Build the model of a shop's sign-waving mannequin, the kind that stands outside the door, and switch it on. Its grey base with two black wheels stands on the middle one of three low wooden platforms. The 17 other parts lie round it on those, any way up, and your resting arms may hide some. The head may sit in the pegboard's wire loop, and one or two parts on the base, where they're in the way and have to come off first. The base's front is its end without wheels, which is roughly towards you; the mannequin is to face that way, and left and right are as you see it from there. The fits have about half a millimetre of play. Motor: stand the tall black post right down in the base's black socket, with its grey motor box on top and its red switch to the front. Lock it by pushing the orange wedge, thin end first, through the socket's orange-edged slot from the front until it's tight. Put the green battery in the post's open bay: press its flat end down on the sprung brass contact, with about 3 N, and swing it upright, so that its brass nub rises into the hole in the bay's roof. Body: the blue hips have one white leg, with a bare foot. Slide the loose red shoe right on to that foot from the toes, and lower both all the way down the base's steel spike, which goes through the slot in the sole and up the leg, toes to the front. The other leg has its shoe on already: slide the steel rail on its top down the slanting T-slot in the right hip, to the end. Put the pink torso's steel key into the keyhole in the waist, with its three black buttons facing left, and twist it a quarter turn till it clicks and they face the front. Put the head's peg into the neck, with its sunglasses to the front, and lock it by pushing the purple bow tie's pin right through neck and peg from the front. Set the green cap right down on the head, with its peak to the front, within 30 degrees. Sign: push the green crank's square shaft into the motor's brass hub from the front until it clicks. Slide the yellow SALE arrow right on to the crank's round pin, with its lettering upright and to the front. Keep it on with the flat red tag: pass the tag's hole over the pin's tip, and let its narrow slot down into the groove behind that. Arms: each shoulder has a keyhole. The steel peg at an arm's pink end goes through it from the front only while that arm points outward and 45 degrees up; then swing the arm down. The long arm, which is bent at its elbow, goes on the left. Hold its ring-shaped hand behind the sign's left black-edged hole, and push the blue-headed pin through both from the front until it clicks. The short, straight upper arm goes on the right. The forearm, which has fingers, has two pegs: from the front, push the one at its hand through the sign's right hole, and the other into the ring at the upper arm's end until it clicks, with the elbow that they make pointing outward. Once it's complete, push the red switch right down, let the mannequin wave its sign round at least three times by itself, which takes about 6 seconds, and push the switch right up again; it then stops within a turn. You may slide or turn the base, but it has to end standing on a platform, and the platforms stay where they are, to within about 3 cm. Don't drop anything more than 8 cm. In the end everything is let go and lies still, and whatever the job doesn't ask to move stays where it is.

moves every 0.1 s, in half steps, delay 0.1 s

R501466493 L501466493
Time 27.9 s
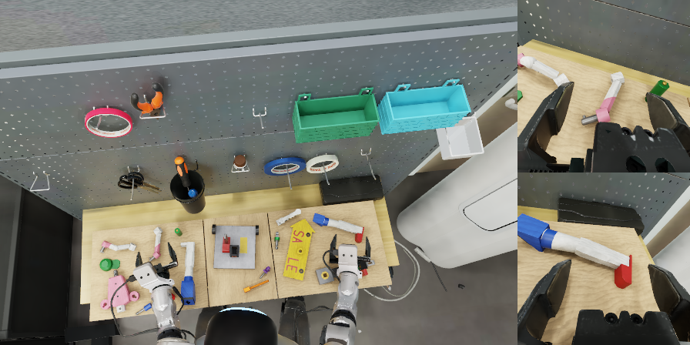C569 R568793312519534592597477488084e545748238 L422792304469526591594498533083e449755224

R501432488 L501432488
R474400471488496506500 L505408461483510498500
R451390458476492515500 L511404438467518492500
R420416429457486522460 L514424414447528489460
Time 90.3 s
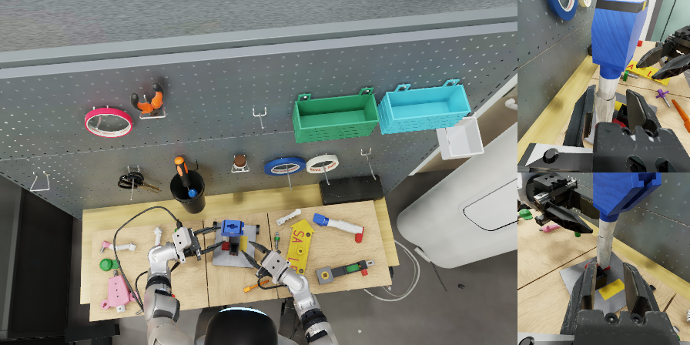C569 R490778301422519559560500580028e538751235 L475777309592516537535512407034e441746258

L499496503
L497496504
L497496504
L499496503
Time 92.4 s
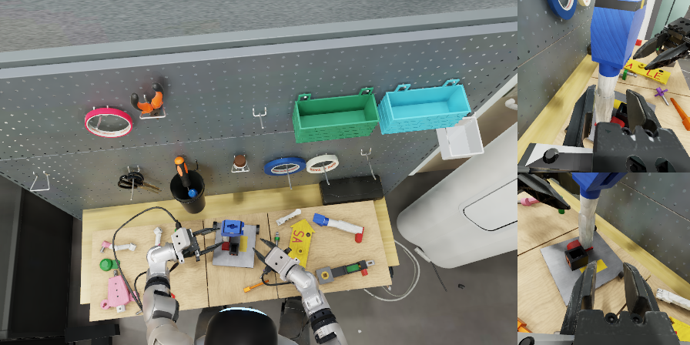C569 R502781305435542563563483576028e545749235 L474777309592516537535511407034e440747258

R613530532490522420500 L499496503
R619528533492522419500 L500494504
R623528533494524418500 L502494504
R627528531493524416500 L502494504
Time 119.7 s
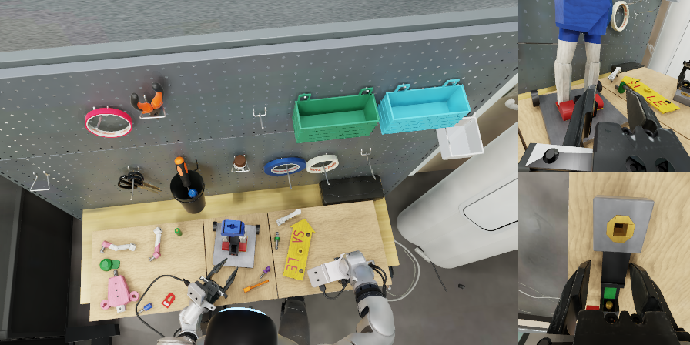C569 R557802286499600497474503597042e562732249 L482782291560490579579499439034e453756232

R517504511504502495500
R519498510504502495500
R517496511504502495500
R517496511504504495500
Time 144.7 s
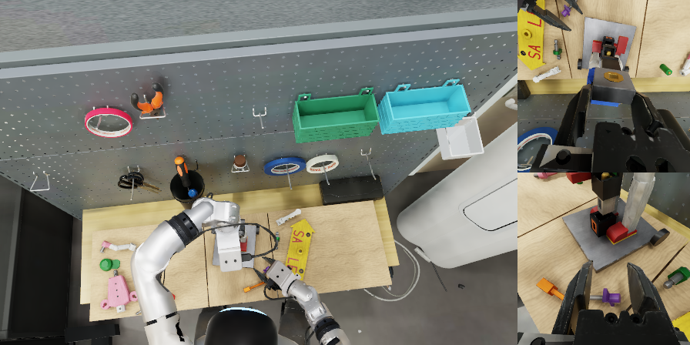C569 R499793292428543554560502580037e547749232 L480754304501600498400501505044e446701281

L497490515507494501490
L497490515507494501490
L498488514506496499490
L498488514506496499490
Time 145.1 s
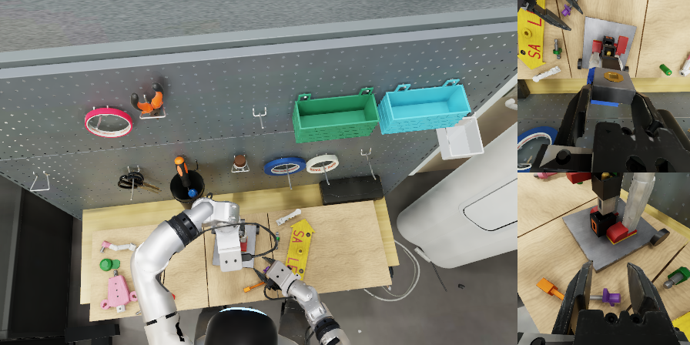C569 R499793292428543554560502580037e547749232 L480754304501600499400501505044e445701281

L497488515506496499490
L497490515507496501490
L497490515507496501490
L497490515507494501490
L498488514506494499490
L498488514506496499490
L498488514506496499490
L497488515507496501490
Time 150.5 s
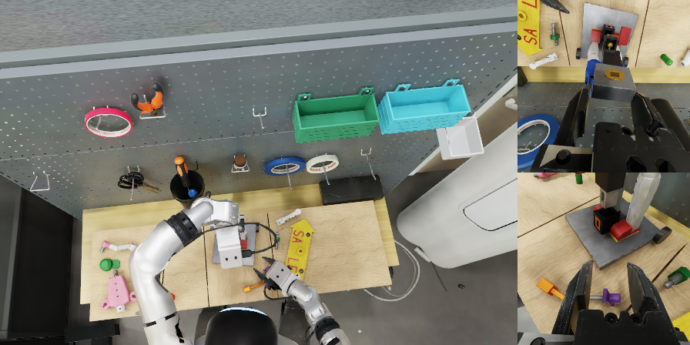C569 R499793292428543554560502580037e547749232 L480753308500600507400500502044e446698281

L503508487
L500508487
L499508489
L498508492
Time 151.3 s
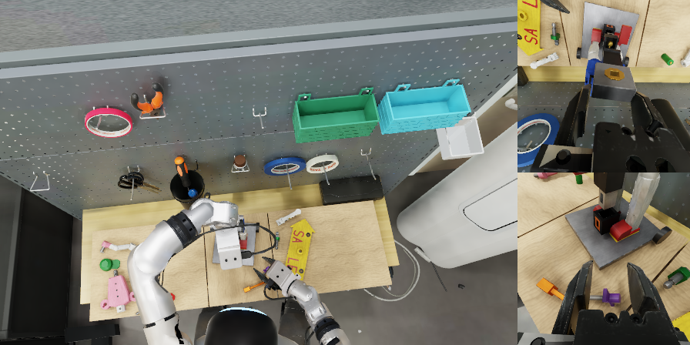C569 R499793292428543554560502580037e547749232 L480753308501600507400501502044e446696280

L503510496
L505510493
L504512491
L504514491
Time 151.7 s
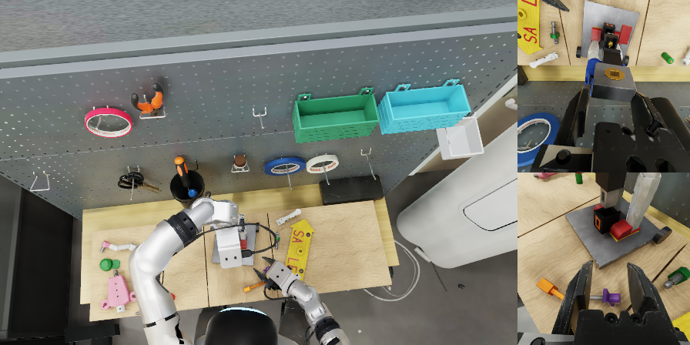C569 R499793292428543554560502580037e547749232 L480753308500600508400500503044e446697281

L502516490
L501516488
L500516491
L500514491
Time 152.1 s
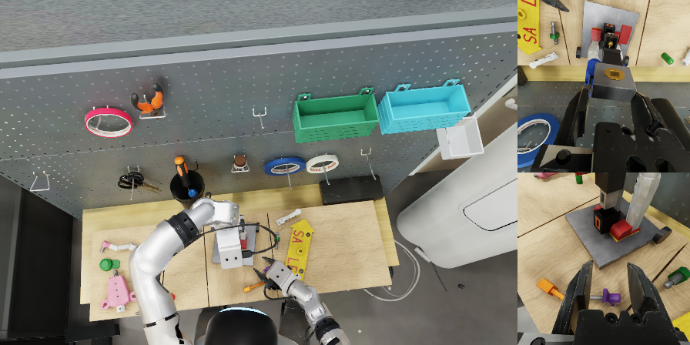C569 R499793292428543554560502580037e547749232 L480753308500600508400500502044e446697281

L500514491
L500514491
L500514491
L500512491
L500512491
L500512491
L500512491
L500512491
L501510493
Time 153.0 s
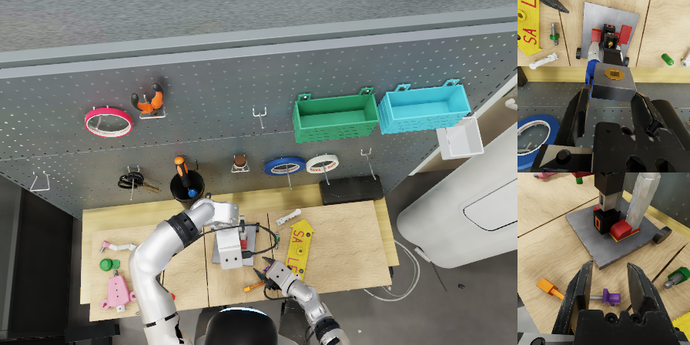C569 R499793292428543554560502580037e547749232 L480754307500600507400500503044e446697281

L500506496
L501504497
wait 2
L501496502504500500490
L502490504509500500490
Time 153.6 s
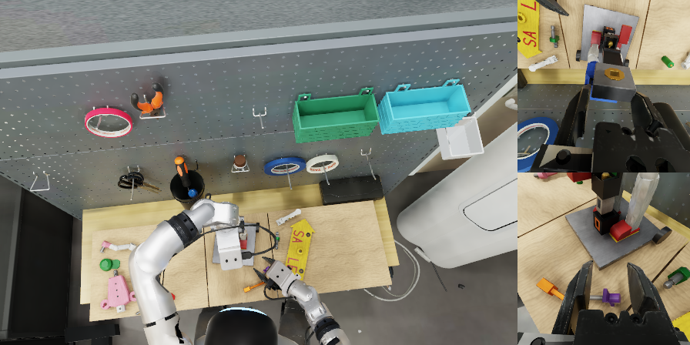C569 R499793292428543554560502580037e547749232 L480755307501600506400500502044e445697280

L501486506513500500490
L503480510517500498490
L503482510513500500490
L505486509511500499490
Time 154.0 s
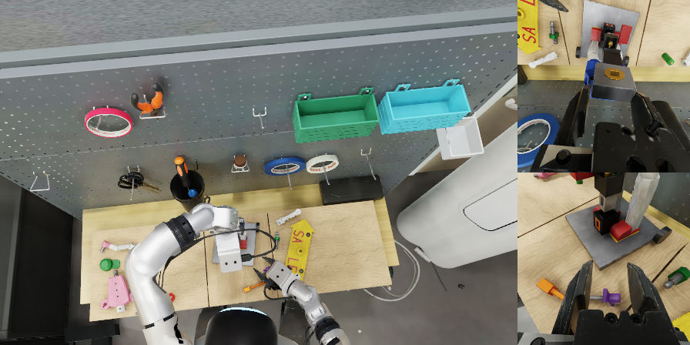C569 R499793292428543554560502580037e547749232 L480754307501599511400500502044e444696280

L506486511506500499490
L505488509506502499490
L505488509
L505488509
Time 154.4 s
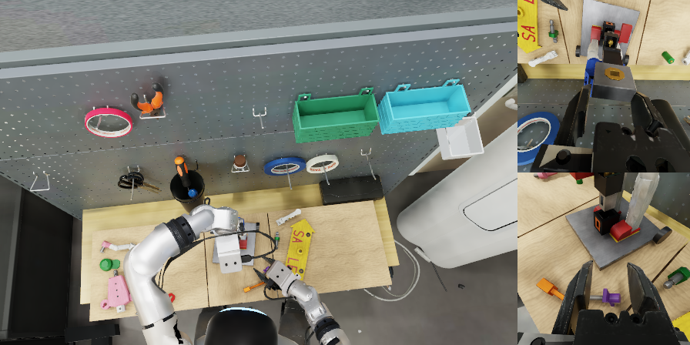C569 R499793292428543554560502580037e547749232 L480754307500599512400500502044e444696280

L505488509
L505488509
L505488509
L504488507
L503490505
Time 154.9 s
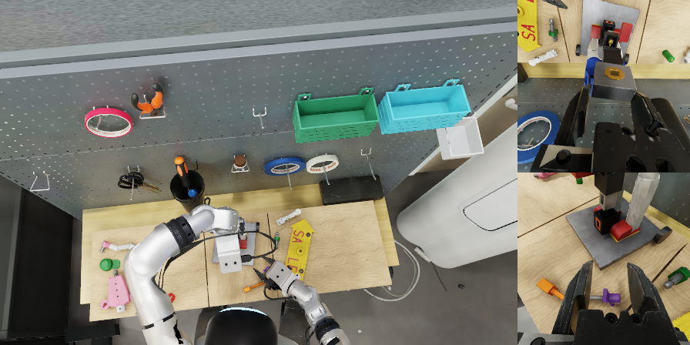C569 R499793292428543554560502580037e547749232 L480754307500599513400500503044e444696280

L504490507
L504490507
L503490505
L503490505
L503490505
L505490504
L505490504
L505494504
L505494504
L504494503
L502494504
L505494504
L502494504
L502494504
L504496503
L504496503
L502496504
L504496507506500499490
L503496510511500499490
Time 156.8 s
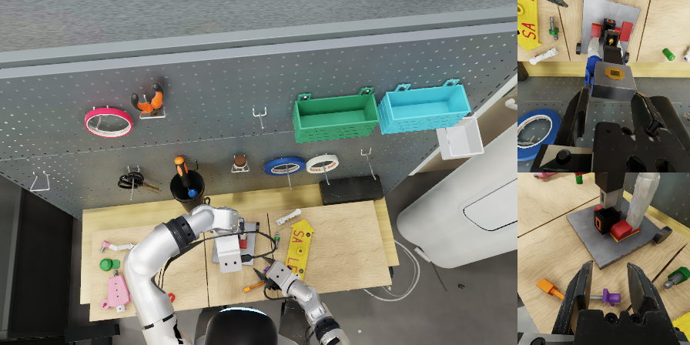C569 R499793292428543554560502580037e547749232 L480753308500599514400500503044e443696279

L505496509510500497490
L503496505505500497490
L504498503
L504498503
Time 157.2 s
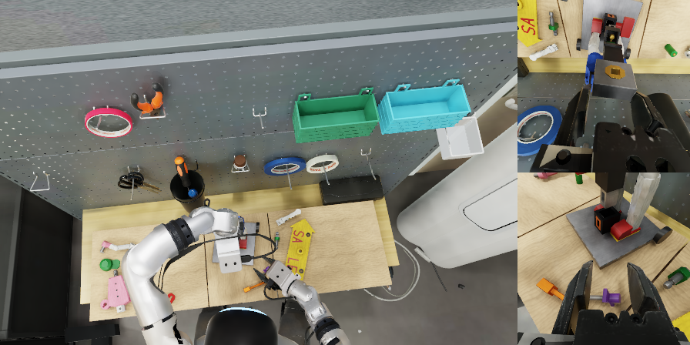C569 R499793292428543554560502580037e547749232 L480753308501598518400500503044e443695279

L504498503
L504498503
L504498503
L504498503
L504498503
L504498503
L504498503
L504498503
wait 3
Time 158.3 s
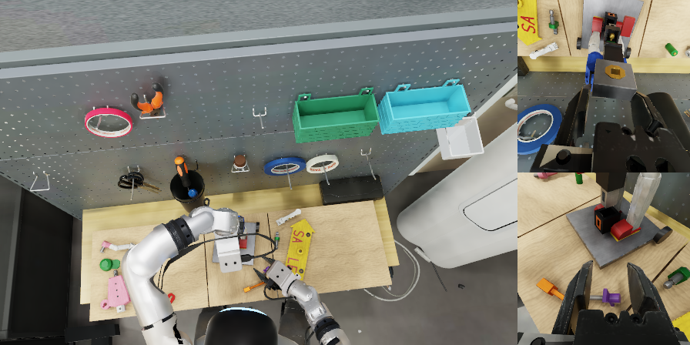C569 R499793292428543554560502580037e547749232 L480753309501598518400500503044e443695279

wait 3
L501500502506500499490
L502500504511500499490
L500500504511500499490
L499500503507500501490
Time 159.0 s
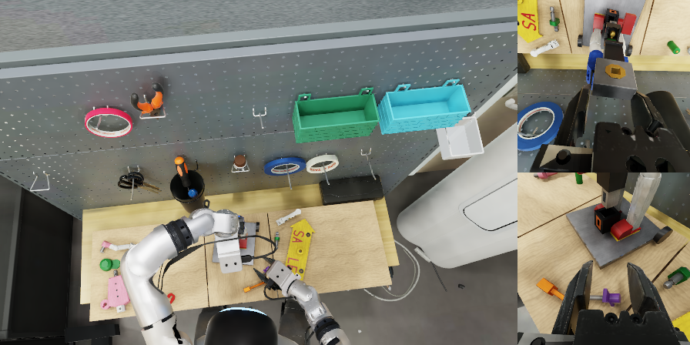C569 R499793292428543554560502580037e547749232 L480752309502597522400501503044e442695279

hold
hold
hold
hold
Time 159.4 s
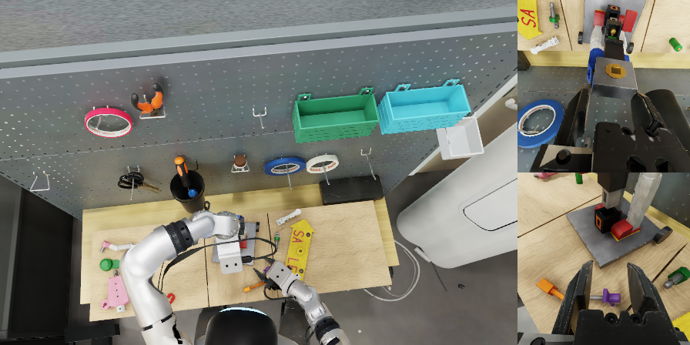C569 R499793292428543554560502580037e547749232 L480752310502597524400501503044e442695279

L499500503506500499490
L498498505513500500490
L500498504513500500490
L499498503507500501490
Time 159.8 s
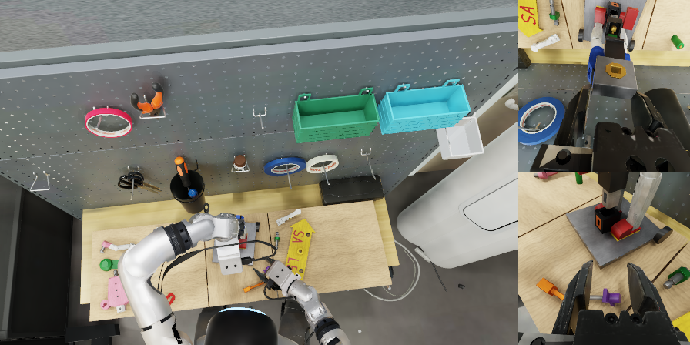C569 R499793292428543554560502580037e547749232 L480752310502596528400501504044e441695278

hold
hold
hold
L500502504507500501490
L504504507513500500490
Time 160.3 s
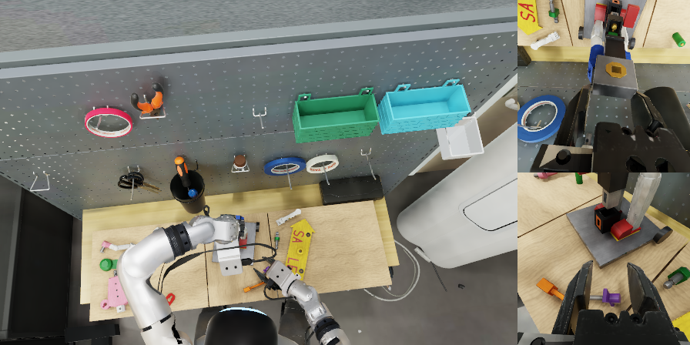C569 R499793292428543554560502580037e547749232 L480752310502595530400501504044e441695278

L501504506512500498490
L497506504
L495506498
L492508497
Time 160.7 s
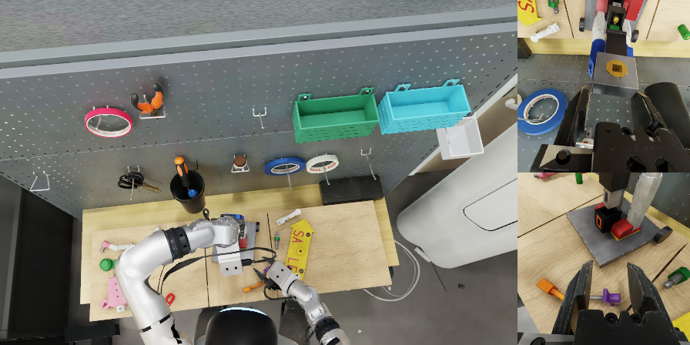C569 R499793292428543554560502580037e547749232 L481752311503593536400502504044e440695278

L492508493
L494508492
L495508491
L497508490
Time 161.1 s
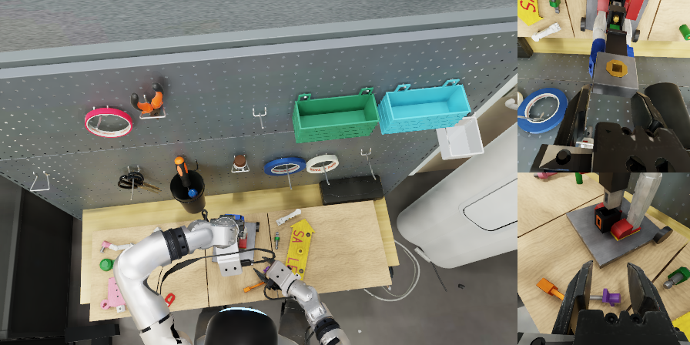C569 R499793292428543554560502580037e547749232 L481752311504593536400503504044e439695278

L498510492
L502510495
L502510499
L503510501
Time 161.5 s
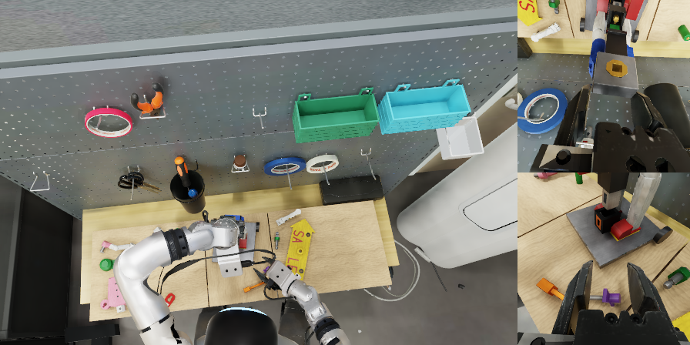C569 R499793292428543554560502580037e547749232 L481752311503593536400502504044e439695278

L498508501
L496510500
L495512498
L494514497
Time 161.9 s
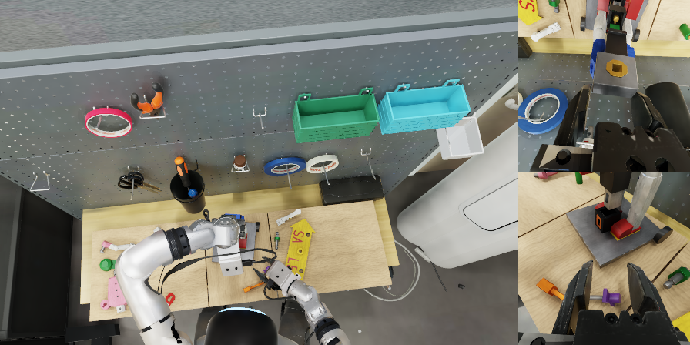C569 R499793292428543554560502580037e547749232 L481752311503593536400502504044e440695278

L495514494
L494516492
L494514492
L493514495
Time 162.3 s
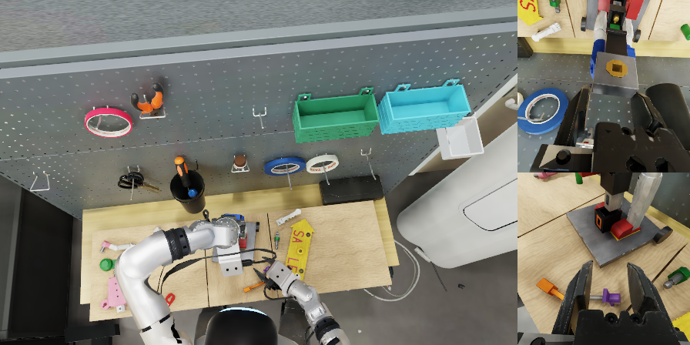C569 R499793292428543554560502580037e547749232 L481753311504593536400503504044e440696278

L493512495
L493512495
L493512495
L493512495
L493512495
L493510495
L494508497
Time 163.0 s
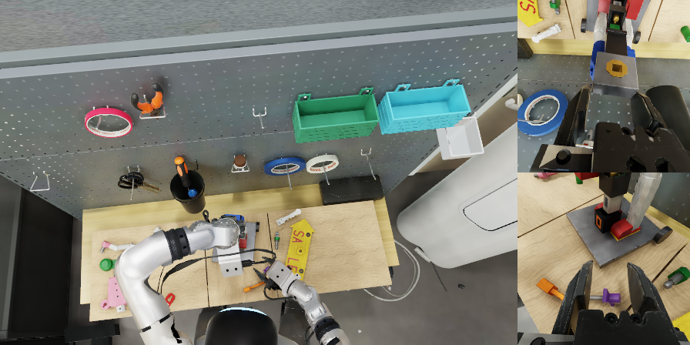C569 R499793292428543554560502580037e547749232 L481753311504593536400503504044e440696278

L495504498
L496504497
L496504497
L497504499
L497504499
L497504499
L497504499
L497504499
L497504499
L497504499
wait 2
L496492502510500502490
L496482505522502502490
L497484504519502502490
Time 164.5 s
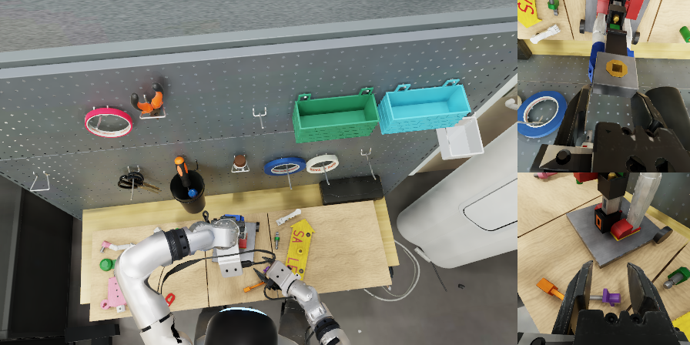C569 R499793292428543554560502580037e547749232 L480754310503592538400502505044e439696278

L498486505512500501490
L505492504506498499490
L508496503
L505496502
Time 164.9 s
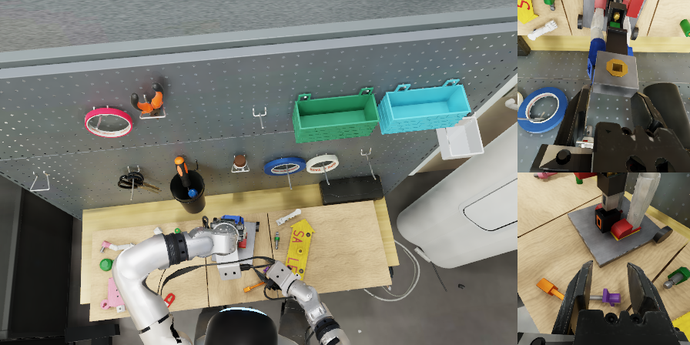C569 R499793292428543554560502580037e547749232 L480753310502591542400500505044e438696277

L502496499
L496496500
L495496503
L495496507
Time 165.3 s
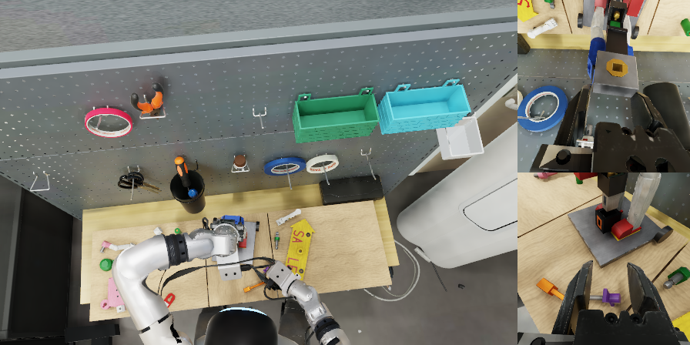C569 R499793292428543554560502580037e547749232 L480753310503590543400501505044e438696277

L496496509
L497496513
L501496511
L505498509
